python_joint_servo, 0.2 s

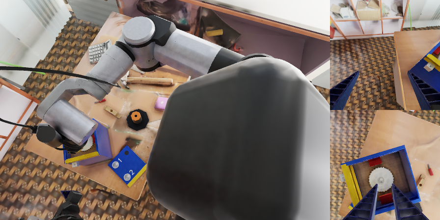R joints -89 -35 69 -87 -68 77 -32, 470 -12 201, 36 10 -93, 28 -96 0, 31. L joints -9 8 8 -137 14 83 93, 443 222 226, 80 -12 -58, -14 -99 0, 103. Camera 131 17 889, 9 -31 -95, -96 -29 0
right.servo_j([-1.545, -0.611, 1.212, -1.520, -1.180, 1.352, -0.566])
right.gripper.move(0.031)
left.servo_j([-0.152, 0.147, 0.132, -2.387, 0.247, 1.453, 1.620])
left.gripper.move(0.103)

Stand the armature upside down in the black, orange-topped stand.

right.servo_j([-1.552, -0.595, 1.209, -1.493, -1.194, 1.345, -0.604])
right.gripper.move(0.030)
